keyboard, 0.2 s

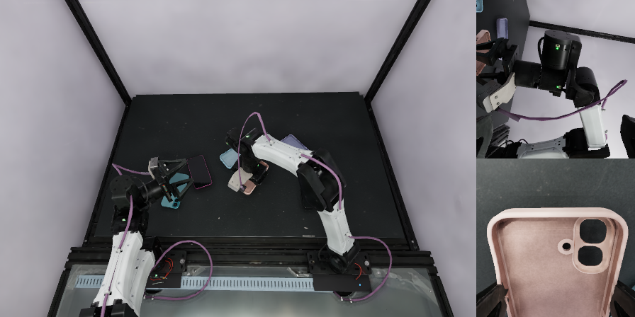R 15 887 449, -5 100 0, -83 -4 56, 76. L -181 707 378, 83 4 56, -5 -99 15, 93. Camera 940, -3 86 52, 100 3 0

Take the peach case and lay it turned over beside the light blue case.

R> f7 x6
